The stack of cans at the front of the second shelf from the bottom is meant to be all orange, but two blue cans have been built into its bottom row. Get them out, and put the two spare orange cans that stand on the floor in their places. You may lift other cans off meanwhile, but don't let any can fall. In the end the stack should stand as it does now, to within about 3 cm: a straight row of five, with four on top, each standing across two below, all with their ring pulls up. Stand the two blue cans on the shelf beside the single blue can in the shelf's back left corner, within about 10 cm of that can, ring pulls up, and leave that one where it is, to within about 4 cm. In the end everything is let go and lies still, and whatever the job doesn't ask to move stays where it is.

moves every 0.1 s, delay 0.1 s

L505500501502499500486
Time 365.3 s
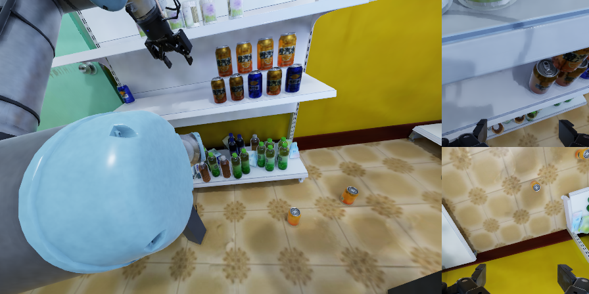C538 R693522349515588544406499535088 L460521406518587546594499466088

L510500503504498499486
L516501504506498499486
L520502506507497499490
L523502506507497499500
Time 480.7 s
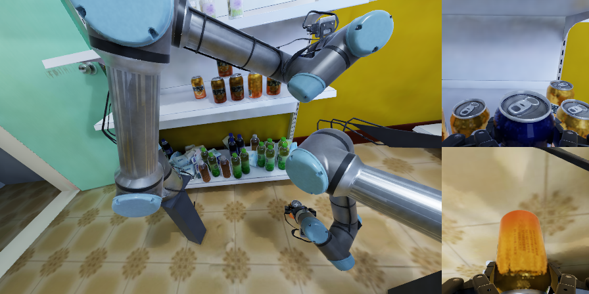C538 R571710362514571569402500520067 L574539417503533594600500497067

R500492500 L500492492
R500496500 L500494496
L500496498
L500496499
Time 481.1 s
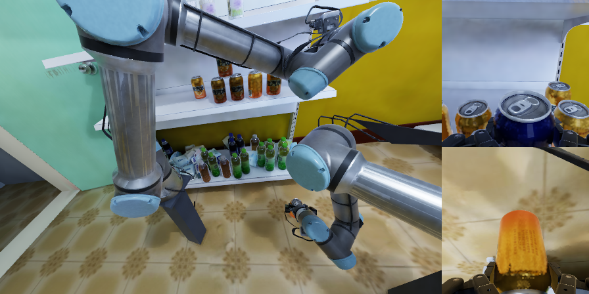C538 R571707362514571569402500520067 L574537414503533594600500497067

L500497499
L501498499
hold
hold
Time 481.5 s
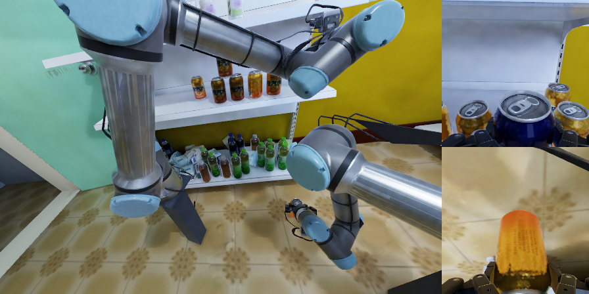C538 R571707362514571569402500520067 L574537414503533594600500497067

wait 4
R500497500 L494502501
R500493500 L488502501
R501488500 L482502501
R500484501 L477500501
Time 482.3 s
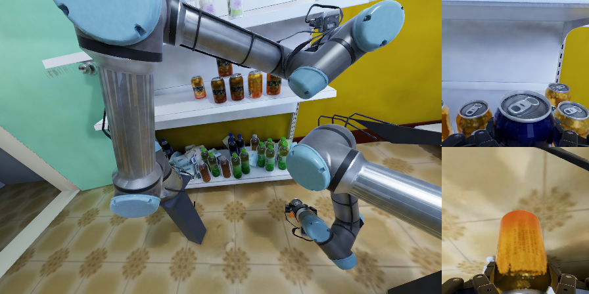C538 R571707362514571569402500520067 L573537414503533594600500497067

R500483501 L475500501
R500482501 L474500501
R500482501 L474500501500499500490
R500482501 L475500501
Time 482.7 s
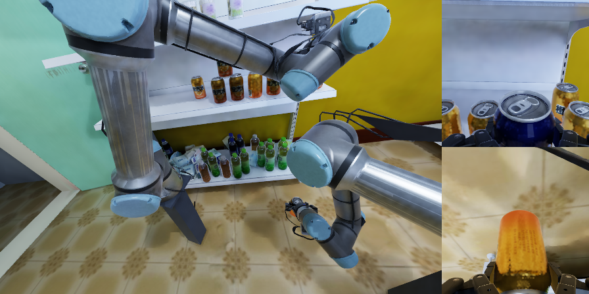C538 R571703362514571569402500520067 L568537414503533594600500497067

R500482501 L475500501
R500482501 L474500501
R501482501 L474500501
R501482501 L474500501
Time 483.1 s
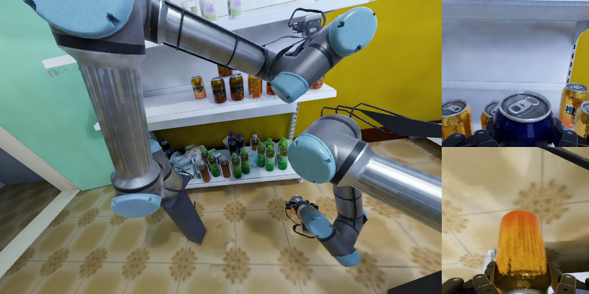C538 R571699362514571569402500520067 L562537414502533595600500498067

R501482501 L474500501500499500490
R500482502 L474500501
R500482502 L474500501
R500482502 L474500501
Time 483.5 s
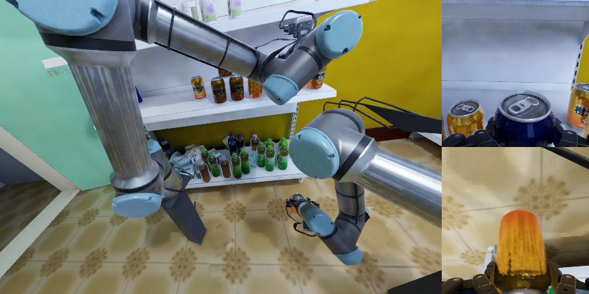C538 R571695362514571569402500520067 L556537415502533595600500498067

R500482502 L474500501
R500482502 L474500500
R500482502 L474500500500499500490
R500482502500499500490 L474500500
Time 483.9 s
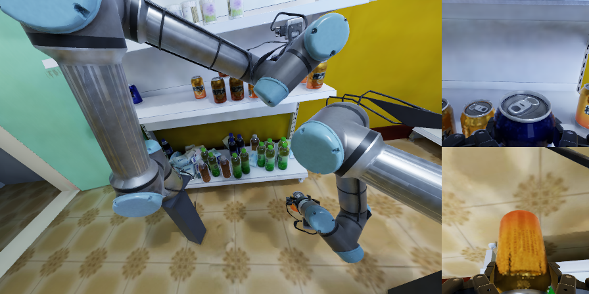C538 R571691363514571569402500520067 L550537415501532595600500499067

R501482502 L474500501
R501482502 L474500501
R501482502 L474500501
R500482502 L475500501
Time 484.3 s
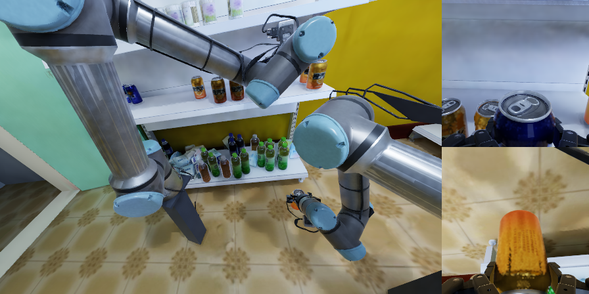C538 R571686363514571569402500519067 L544537415501532595600500500067

R500482502 L475501501500499500490
R500482503 L475501501
R500482503 L475501501
R500482503 L474500501
